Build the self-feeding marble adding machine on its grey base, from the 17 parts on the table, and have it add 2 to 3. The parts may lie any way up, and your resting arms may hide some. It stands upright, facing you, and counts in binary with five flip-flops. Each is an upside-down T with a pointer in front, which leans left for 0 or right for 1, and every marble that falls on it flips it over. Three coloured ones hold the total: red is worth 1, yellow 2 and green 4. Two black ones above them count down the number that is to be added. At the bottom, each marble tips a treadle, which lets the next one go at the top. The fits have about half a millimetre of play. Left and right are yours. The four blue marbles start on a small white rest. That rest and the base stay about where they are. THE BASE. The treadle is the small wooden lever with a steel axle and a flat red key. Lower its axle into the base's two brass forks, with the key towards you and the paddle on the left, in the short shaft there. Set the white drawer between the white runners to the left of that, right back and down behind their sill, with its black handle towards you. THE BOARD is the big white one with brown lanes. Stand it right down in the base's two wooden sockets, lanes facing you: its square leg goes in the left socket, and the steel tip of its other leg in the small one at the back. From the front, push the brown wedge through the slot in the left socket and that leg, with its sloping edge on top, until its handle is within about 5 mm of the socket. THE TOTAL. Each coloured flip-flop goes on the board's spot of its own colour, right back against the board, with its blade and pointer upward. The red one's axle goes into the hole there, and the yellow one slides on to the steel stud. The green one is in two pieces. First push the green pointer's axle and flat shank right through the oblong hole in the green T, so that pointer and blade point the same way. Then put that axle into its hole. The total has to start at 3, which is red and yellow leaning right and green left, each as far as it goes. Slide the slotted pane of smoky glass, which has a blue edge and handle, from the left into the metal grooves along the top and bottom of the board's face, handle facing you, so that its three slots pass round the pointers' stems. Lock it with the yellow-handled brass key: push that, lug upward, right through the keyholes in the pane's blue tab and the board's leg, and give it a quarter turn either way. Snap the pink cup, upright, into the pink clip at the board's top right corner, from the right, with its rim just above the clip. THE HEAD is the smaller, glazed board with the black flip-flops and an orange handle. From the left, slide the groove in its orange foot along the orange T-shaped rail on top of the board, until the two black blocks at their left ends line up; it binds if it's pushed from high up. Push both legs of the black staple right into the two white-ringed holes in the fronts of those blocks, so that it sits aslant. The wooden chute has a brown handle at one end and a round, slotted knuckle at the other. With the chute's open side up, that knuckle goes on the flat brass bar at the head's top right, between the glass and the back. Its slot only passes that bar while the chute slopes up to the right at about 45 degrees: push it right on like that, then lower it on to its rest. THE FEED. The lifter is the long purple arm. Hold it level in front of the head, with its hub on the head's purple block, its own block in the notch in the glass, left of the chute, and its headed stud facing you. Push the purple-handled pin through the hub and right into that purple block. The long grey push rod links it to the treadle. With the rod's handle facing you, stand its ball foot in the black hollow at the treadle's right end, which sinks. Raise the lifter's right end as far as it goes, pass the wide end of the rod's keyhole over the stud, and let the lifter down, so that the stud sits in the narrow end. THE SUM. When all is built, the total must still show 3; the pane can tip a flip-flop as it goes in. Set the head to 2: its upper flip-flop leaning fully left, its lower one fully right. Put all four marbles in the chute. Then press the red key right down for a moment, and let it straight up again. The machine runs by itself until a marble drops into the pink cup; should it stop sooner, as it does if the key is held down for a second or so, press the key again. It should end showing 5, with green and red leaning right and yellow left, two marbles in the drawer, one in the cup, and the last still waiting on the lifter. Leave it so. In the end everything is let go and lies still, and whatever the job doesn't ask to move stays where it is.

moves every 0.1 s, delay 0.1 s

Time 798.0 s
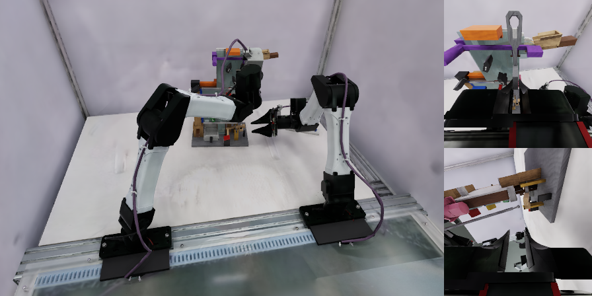C540 R529659477403515519512598484033 L519608478497491600600499503010

hold
hold
hold
hold
hold
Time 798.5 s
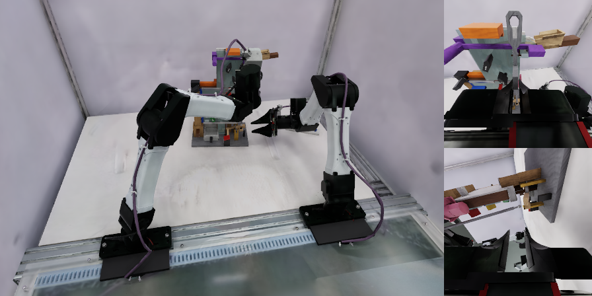C540 R529659477403515519512598483033 L518609478496492600600498503010

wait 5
L500502499
L500505499
L500505499
L500508499
L499511499
L499511499
L500511499
L500508500
L500507500
L500507500
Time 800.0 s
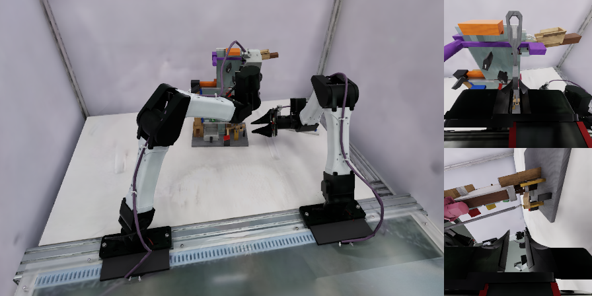C540 R529659477403515518512598483033 L518610478496492600600497503010

L500508500
L500508500
L500506500
L501504500
L501503500
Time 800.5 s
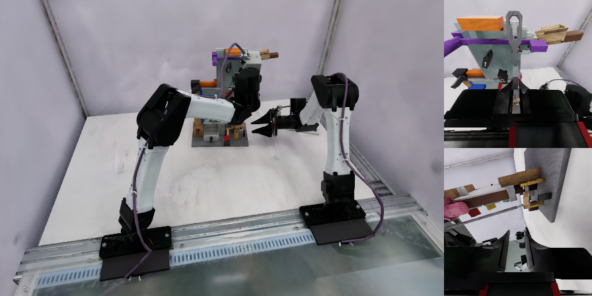C540 R529659477403515518512598483033 L518611478496492600600497503010

L501503501
L501503501
L501503500
L501503500
L501503501
L501503500
L501503500
L501503501
L501503501
L501503501
L501503500
L501503501
L501503501
L500503501
L501503500
L501502500
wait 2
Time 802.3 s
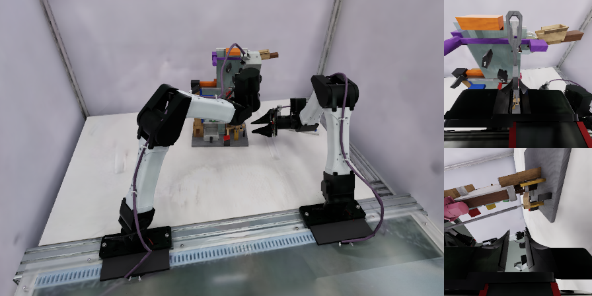C540 R529659477403515518512598483033 L518611478496492600600497503010

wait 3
L500502500
L500505500
L501507500
L501509500
L501511499
L500511499
